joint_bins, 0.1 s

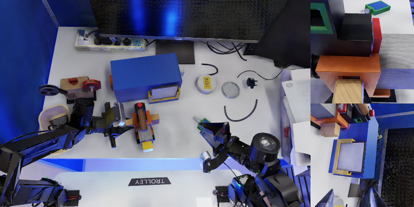R joints 18 20 30 -34 -26 -94, 181 -169 199, 62 67 -40, 38 18 91, 40. L joints -23 87 27 17 49 32, 242 63 60, 14 -88 -45, -98 -19 7, 24. Camera 7 -2 856, 37 -3 -93, -2 -100 3

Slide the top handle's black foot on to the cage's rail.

116 128 130 124 121 137 118 128 128 128 128 128 128 0
